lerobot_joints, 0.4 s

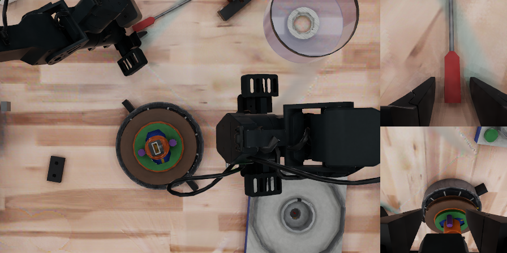R joints 1 95 82 -57 1 -1, -8 -79 176, 0 33 -94, -100 -4 -1, 52. L joints 32 104 45 6 3 3, 210 113 11, 28 -51 -81, -88 -48 0, 32. Camera 4 6 856, 0 0 -100, 1 -100 0
{"right_j1.pos": 1.5, "right_j2.pos": 95.4, "right_j3.pos": 82.3, "right_j4.pos": -56.8, "right_j5.pos": 0.5, "right_j6.pos": -1.2, "right_grip.pos": 65, "left_j1.pos": 32.4, "left_j2.pos": 104.1, "left_j3.pos": 45.0, "left_j4.pos": 6.3, "left_j5.pos": 3.1, "left_j6.pos": 3.5, "left_grip.pos": 40}

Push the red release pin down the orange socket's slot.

{"right_j1.pos": 1.5, "right_j2.pos": 95.4, "right_j3.pos": 82.3, "right_j4.pos": -56.8, "right_j5.pos": 0.5, "right_j6.pos": -1.2, "right_grip.pos": 64, "left_j1.pos": 32.5, "left_j2.pos": 104.0, "left_j3.pos": 44.8, "left_j4.pos": 6.6, "left_j5.pos": 3.2, "left_j6.pos": 3.5, "left_grip.pos": 0}
